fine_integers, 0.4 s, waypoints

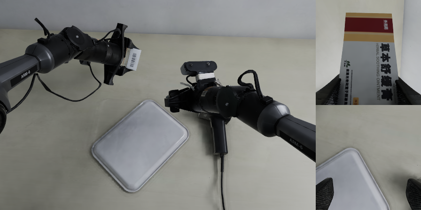R 365 -63 138, 48 39 -79, 34 -91 -24, 86. L 478 98 158, 49 -48 -72, 74 -21 64, 54. Camera 13 -21 704, 50 4 -87, 9 -100 0
36544,-6316,13847,-26645,-3736,-7891,8568,47831,9807,15791,19909,13204,1981,5393

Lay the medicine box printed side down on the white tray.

37843,-6025,13894,-26202,-312,-6408,8586,47579,5360,20011,18042,12483,40,4836
